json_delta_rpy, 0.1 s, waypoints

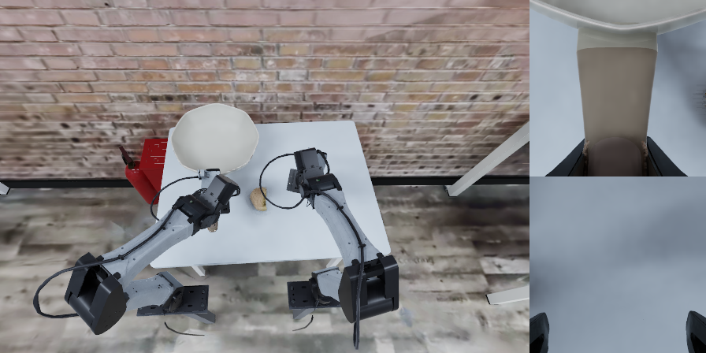R 314 -207 158, 54 -15 -83, -26 -97 1, 87. L 279 101 143, 64 8 -77, 8 -100 -4, 31. Camera -127 -39 950, 51 -3 -86, -4 -100 1

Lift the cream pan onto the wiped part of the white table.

{"right": {"position": {"x": -15.9, "y": -178.3, "z": 69.5}, "rotation": {"roll": 1.7, "pitch": 2.9, "yaw": -11.6}, "grip": 0.90}, "left": {"position": {"x": -36.3, "y": -168.5, "z": 40.9}, "rotation": {"roll": -1.7, "pitch": 0.4, "yaw": -23.2}, "grip": 0.15}}
